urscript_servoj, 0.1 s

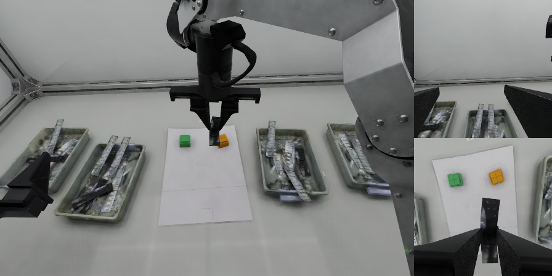R joints 36 129 125 -87 0 43, 351 -38 157, 0 0 -100, -11 -99 0, 21. L joints -2 1 1 1 1 0, 240 284 206, 100 -5 0, -5 -100 1, 88. Camera 35 -21 456, 69 0 -73, -3 -100 -3
servoj([0.6254, 2.2455, 2.1895, -1.5124, 0.0056, 0.7500]) # right
rq_move(195) # right
servoj([-0.0346, 0.0253, 0.0094, 0.0190, 0.0250, -0.0019]) # left
rq_move(0) # left

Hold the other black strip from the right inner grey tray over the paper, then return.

servoj([0.6363, 2.2657, 2.2439, -1.5438, 0.0078, 0.7616]) # right
rq_move(225) # right
